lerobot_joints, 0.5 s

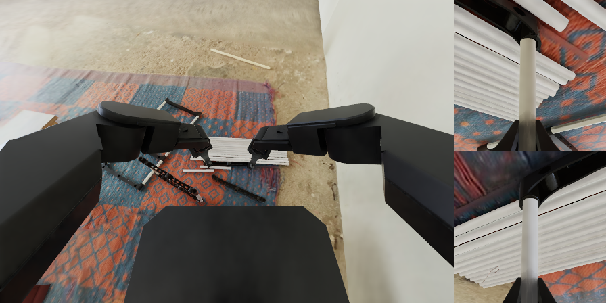R joints -57 10 114 -50 23 46 11, 587 -141 108, 29 -16 -94, 50 86 1, 11. L joints 58 -11 -116 49 -24 -45 -8, 598 165 111, 30 17 -94, -50 86 0, 12. Torso joints 317. Base. Camera 217 24 771, 49 0 -87, 0 -100 0
{"right_j1.pos": -56.5, "right_j2.pos": 9.9, "right_j3.pos": 113.7, "right_j4.pos": -50.2, "right_j5.pos": 22.7, "right_j6.pos": 46.3, "right_j7.pos": 11.1, "right_grip.pos": 11, "left_j1.pos": 57.6, "left_j2.pos": -11.3, "left_j3.pos": -115.7, "left_j4.pos": 49.0, "left_j5.pos": -23.9, "left_j6.pos": -44.9, "left_j7.pos": -8.2, "left_grip.pos": 12, "t1.pos": 317.2, "forward.pos": 0.0, "left.pos": 0.0, "turn_left.pos": 0.0}

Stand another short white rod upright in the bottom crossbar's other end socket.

{"right_j1.pos": -56.4, "right_j2.pos": 9.9, "right_j3.pos": 113.9, "right_j4.pos": -50.0, "right_j5.pos": 22.7, "right_j6.pos": 46.3, "right_j7.pos": 11.0, "right_grip.pos": 0, "left_j1.pos": 57.0, "left_j2.pos": -11.5, "left_j3.pos": -113.6, "left_j4.pos": 49.2, "left_j5.pos": -26.5, "left_j6.pos": -46.3, "left_j7.pos": -7.9, "left_grip.pos": 0, "t1.pos": 317.2, "forward.pos": -0.2, "left.pos": 0.0, "turn_left.pos": 0.0}
